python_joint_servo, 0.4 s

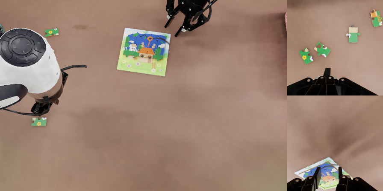R joints 12 43 19 -97 25 129 52, 501 -111 47, -34 41 -84, -68 -73 -8, 38. L joints -89 2 34 -153 13 151 -129, 254 215 71, 7 12 -99, 89 -46 1, 0. Camera -4 -24 866, 33 0 -94, 3 -100 1
right.servo_j([0.210, 0.749, 0.333, -1.694, 0.436, 2.244, 0.914])
right.gripper.move(0.038)
left.servo_j([-1.554, 0.034, 0.602, -2.674, 0.231, 2.632, -2.256])
left.gripper.move(0.000)

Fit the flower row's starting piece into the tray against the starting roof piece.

right.servo_j([0.199, 0.763, 0.350, -1.690, 0.465, 2.259, 0.902])
left.servo_j([-1.516, -0.119, 0.667, -2.842, 0.079, 2.692, -2.466])
